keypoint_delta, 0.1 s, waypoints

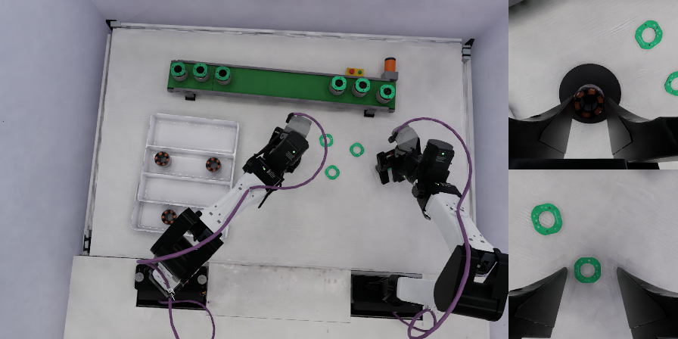R 393 1040 185, -25 77 58, 91 -1 41, 72. L 87 1018 212, 30 76 57, 89 0 -46, 43. Camera 1064, 0 99 15, 100 0 0

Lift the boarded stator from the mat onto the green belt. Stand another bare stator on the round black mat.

R496506495499499497489502498 L500503497462498521537498481
